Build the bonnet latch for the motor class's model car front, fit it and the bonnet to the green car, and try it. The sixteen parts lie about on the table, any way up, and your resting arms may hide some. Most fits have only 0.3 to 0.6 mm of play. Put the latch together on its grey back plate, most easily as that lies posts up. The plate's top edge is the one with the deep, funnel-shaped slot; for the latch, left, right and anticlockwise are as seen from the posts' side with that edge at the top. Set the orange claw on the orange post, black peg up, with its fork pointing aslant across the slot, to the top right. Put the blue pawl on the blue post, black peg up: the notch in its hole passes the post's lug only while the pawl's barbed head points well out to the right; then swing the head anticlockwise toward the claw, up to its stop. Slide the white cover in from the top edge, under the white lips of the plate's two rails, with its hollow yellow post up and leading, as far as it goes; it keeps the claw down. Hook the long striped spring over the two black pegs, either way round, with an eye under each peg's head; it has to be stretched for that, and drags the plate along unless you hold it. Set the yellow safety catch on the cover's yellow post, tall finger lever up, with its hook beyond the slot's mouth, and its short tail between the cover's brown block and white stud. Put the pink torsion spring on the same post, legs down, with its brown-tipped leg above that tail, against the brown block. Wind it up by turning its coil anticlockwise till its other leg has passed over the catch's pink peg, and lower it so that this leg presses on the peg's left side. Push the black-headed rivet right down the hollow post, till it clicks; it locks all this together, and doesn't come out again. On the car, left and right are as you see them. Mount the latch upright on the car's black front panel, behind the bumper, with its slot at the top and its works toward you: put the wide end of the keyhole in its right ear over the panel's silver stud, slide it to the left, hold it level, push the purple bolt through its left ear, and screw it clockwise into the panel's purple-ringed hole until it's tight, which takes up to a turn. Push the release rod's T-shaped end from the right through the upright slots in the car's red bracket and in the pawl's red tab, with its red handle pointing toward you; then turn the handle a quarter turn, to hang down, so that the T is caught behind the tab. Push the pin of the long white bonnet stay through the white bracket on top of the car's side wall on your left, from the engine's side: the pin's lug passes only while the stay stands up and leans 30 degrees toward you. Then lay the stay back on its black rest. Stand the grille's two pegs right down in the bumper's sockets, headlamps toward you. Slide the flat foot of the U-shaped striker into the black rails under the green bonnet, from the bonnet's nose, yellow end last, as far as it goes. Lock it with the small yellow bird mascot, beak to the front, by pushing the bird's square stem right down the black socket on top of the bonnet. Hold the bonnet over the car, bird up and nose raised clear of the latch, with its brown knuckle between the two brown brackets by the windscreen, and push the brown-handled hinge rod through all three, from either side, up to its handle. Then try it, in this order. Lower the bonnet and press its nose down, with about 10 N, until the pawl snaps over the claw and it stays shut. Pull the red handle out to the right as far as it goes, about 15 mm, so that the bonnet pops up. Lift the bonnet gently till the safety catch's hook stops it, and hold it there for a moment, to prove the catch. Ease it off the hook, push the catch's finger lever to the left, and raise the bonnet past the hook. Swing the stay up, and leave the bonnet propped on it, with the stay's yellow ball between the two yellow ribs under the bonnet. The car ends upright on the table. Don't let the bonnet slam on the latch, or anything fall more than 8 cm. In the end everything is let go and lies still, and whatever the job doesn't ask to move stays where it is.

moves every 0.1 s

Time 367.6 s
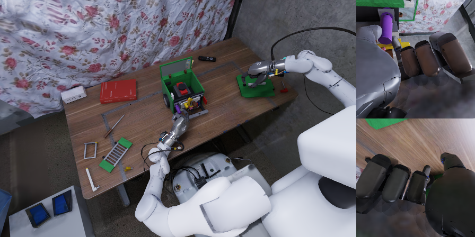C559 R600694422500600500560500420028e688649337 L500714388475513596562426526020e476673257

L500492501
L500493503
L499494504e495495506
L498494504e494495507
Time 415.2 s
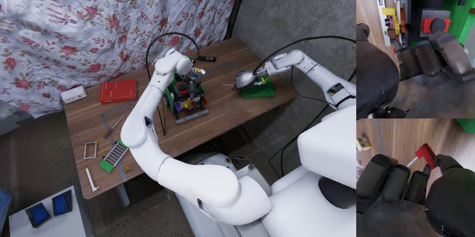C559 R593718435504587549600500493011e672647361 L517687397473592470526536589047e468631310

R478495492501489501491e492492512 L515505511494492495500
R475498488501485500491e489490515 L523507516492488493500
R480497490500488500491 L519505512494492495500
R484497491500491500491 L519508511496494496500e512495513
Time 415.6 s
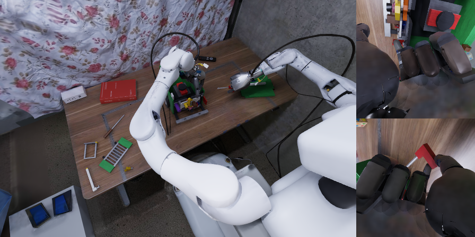C559 R585718430495587550600500510011e669645365 L525689402485591460518542589047e474631316

R483498490501490500491 L523511514495493495500e516495516
R479499486500488500491 L528514516494493496500
R485498491500491500491e494491509 L518510511496495497500
R486500487500491500491e497489507 L507504504
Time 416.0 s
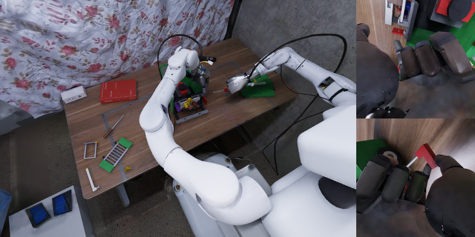C559 R578718425488587548597500523011e666644368 L533692407494589455514546588047e481631322

R489502485501490500491
R487503482500490500491
R489502486500492500491
R489502489500495500491 Le498494500
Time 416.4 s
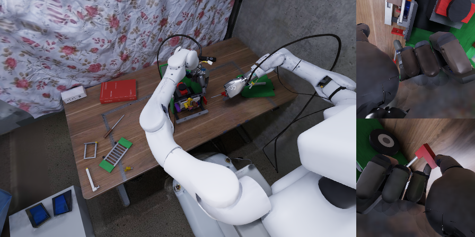C559 R574719419482587547594500535011e664643370 L534693407494589454514546588047e481630322

R491503493 Le498493500
R493503496e499495503 L496500500
R494503496e500494503 L496499500
R497503499 L497499500
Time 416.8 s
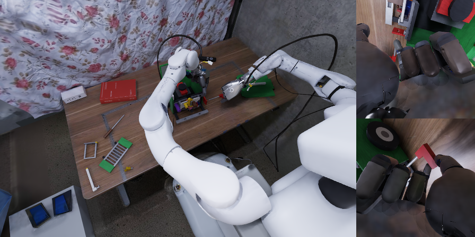C559 R571721417482587546593500536011e664643370 L534693407494589454514546587047e480629322

R495502498501499500491 L498499500
R494502498 L498499500
R495501498 L498499500
L498500501
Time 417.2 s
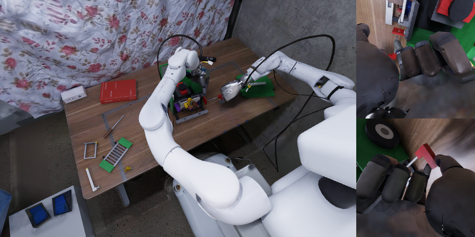C559 R569722416481587547593500537011e663644371 L534693407494589454514546588047e480629322

L498500501
L498500500
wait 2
R498500502499499501491
R495499502498498502491
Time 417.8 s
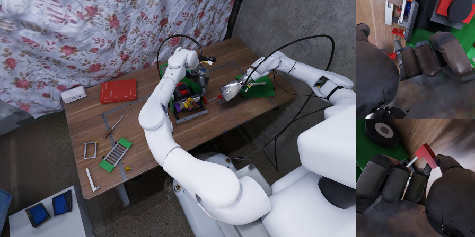C559 R569722416480587545593502538011e662644371 L533693407494589454514546588047e480629322

R496499502
R499499502
hold
hold
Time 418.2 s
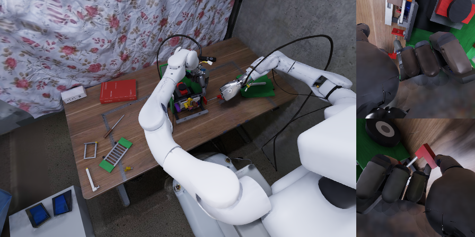C559 R568722416479587545592503538011e661644371 L533693407494589454514546588047e480629322

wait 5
R500499501
R500499501500502500491
hold
hold
hold
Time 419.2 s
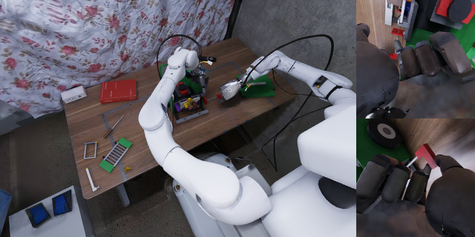C559 R568721416480587545593503537011e662644371 L533693407494589454514546588047e480629322

hold
R497500499
R494500497
R494500497
R496500497
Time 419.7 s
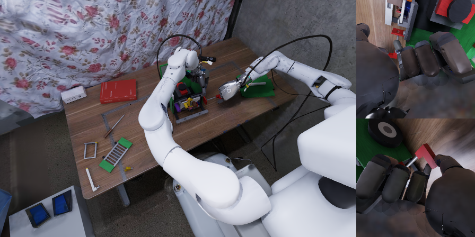C559 R566721416480587545593503537011e661644371 L533693407494589454514546588047e480629322

R498500498
R498500498
R497501499e499494503
R497500499e499493504
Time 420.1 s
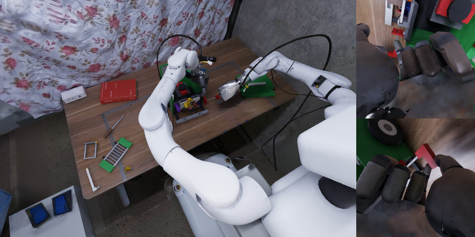C559 R565722415479587545593503537011e661644372 L533693407494589454514546588047e480629322

R499499501
R499499500
hold
R497500499
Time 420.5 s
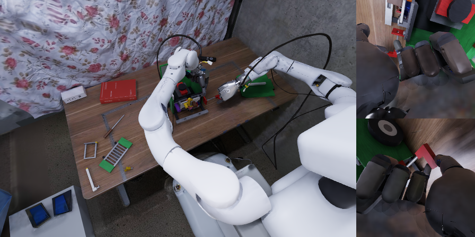C559 R565722415480587545593502537011e661643372 L533693407494589454514546588047e480629322

R496500498
R494500497
R493499497
R494499498
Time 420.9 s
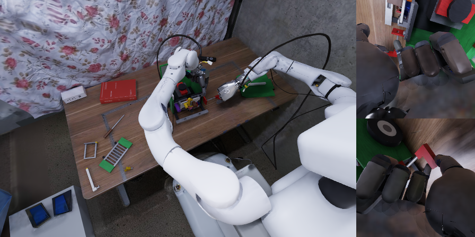C559 R565722415481587545593501536011e661643372 L533693407494589454514546588047e480629322

R494499497
R494499497
R494499497
R494499497
R494499497
R494499497
R494499497
R494498497
R494499497
R494499497
R494498497
R494498497
R496499499
R499499500
R500499501500500500491
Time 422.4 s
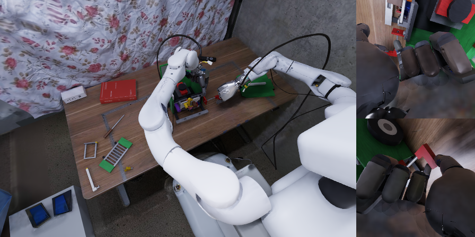C559 R564722415480587545593502537011e660643372 L533693407494589454514546588047e480629322

R504499503
R506499504
R506500504501501499491
R503500502
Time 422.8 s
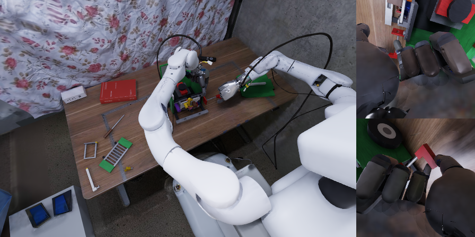C559 R566722416482587546593501536011e661643372 L533693407494589454514546588047e480629322

hold
hold
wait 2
R501500499
R501501498499500500491
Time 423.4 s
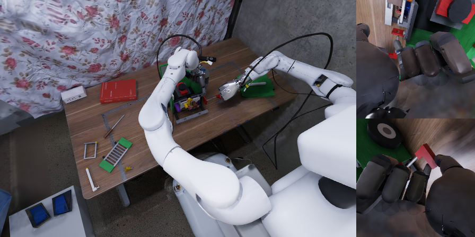C559 R567722416482587546593501536011e662643372 L533693407494589454514546588047e480629322

R501501498
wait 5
R500501498499500501491
hold
hold
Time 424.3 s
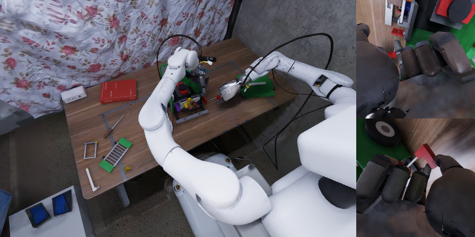C559 R567722415481587545593502536011e662643372 L533693407494589454514546588047e480629322

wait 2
R499500500
R498500500
R498500500
R497500499
R497499499
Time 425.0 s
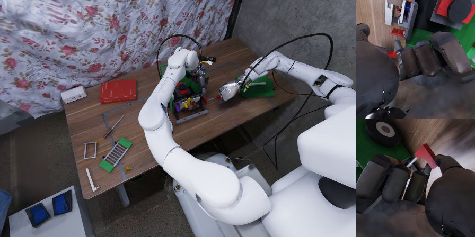C559 R566722415481587545593502535011e662643372 L533693407494589454514546588047e480629322

R497499499
R497499499
R497499499
R497499499e498495503
